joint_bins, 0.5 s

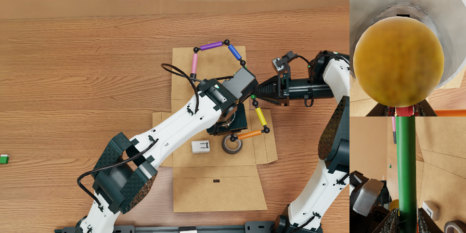R joints -15 121 88 -80 -69 -33, 373 -194 145, 12 93 -34, 10 -35 -93, 13. L joints -49 121 103 -58 12 -53, 282 -123 109, 1 -32 -95, 4 -95 32, 13. Camera 20 33 895, 36 0 -93, -3 -100 -1

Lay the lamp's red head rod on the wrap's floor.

128 129 131 126 129 127 0 130 130 131 125 131 126 0
